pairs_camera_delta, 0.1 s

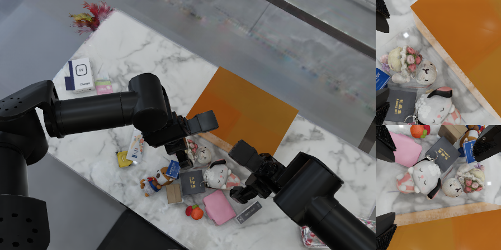R 158 150 980, -25 9 96, 62 -75 23, 78. L -11 64 1033, 20 22 96, 30 92 -27, 82. Camera 1122, 0 -28 -96

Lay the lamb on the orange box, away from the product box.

R: position x=-3 y=+6 z=+7 rotation rx=+0.0 ry=-1.3 rz=-4.4 grip=+1 | L: position x=+0 y=+0 z=+0 rotation rx=+0.0 ry=+0.0 rz=+0.1
